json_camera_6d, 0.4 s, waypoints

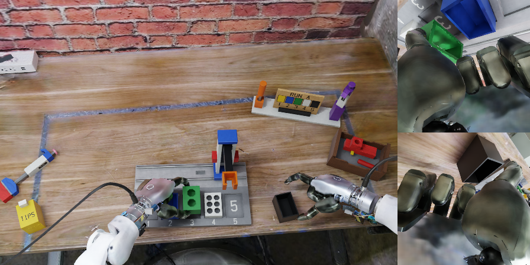R 282 198 1109, -69 50 53, 22 84 -49, 94, tips -14 -109 247, -12 -221 248, 12 -136 156, 36 -137 149, 50 -146 133. L -42 200 1117, 50 41 77, -7 -86 50, 68, tips -48 134 231, -49 218 228, -16 150 130, 6 152 125, 21 164 111. Camera 1134, 0 -50 -87
{"right": {"position": [0.282, 0.198, 1.109], "rotation": [0.690, 0.220, 0.690, 0.225, 0.841, -0.493], "gripper": 0.094, "thumb": [-0.014, -0.109, 0.247], "index": [-0.012, -0.221, 0.248], "middle": [0.012, -0.136, 0.156], "ring": [0.036, -0.137, 0.149], "little": [0.050, -0.146, 0.133]}, "left": {"position": [-0.042, 0.200, 1.117], "rotation": [-0.866, 0.298, 0.401, -0.065, -0.863, 0.500], "gripper": 0.068, "thumb": [-0.048, 0.134, 0.231], "index": [-0.049, 0.218, 0.228], "middle": [-0.016, 0.150, 0.130], "ring": [0.006, 0.152, 0.125], "little": [0.021, 0.164, 0.111]}}

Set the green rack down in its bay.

{"right": {"position": [0.282, 0.198, 1.109], "rotation": [0.690, 0.220, 0.690, 0.224, 0.841, -0.492], "gripper": 0.096, "thumb": [-0.014, -0.109, 0.247], "index": [-0.012, -0.220, 0.248], "middle": [0.012, -0.136, 0.156], "ring": [0.036, -0.137, 0.149], "little": [0.050, -0.146, 0.133]}, "left": {"position": [-0.043, 0.207, 1.122], "rotation": [-0.867, 0.296, 0.400, -0.059, -0.860, 0.507], "gripper": 0.055, "thumb": [-0.048, 0.134, 0.231], "index": [-0.050, 0.218, 0.228], "middle": [-0.016, 0.150, 0.130], "ring": [0.006, 0.152, 0.125], "little": [0.021, 0.164, 0.111]}}
